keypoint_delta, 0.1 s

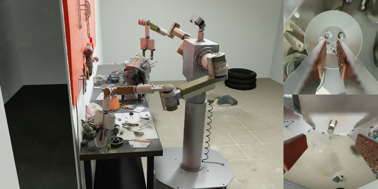R 53 507 2335, 2 100 2, -74 0 68, 84. L -244 829 1466, -13 97 -18, -78 1 62, 17. Camera 867, 0 34 94, 100 0 0

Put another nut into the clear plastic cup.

R500500500500500500500500500 L501488502496500504506500496
